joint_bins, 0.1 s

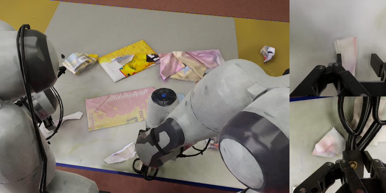R joints 6 6 34 -162 1 165 44, 259 0 32, -7 1 -100, 9 100 1, 31. L joints -3 10 30 -161 -24 168 101, 308 437 19, -1 0 -100, 79 61 0, 52. Camera -75 -4 968, 50 7 -86, 14 -99 0

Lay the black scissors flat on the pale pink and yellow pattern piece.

128 128 127 133 125 124 145 1 128 128 128 128 128 128 128 149
